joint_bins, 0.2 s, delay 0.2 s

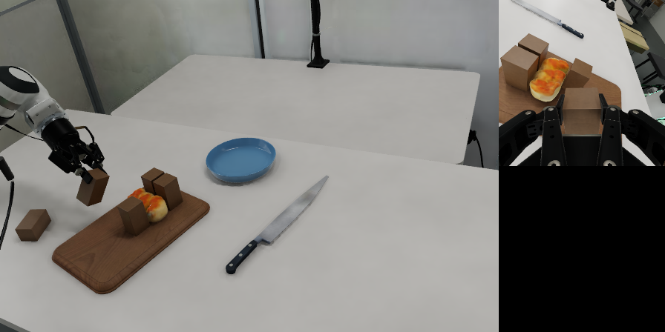R joints 42 44 -4 -64 -34 64 109, 532 232 137, -17 -81 -56, -91 -9 40, 46. Camera -18 -619 738, 67 49 -56, 51 -85 -12

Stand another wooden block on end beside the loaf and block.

135 133 121 120 120 126 156 16
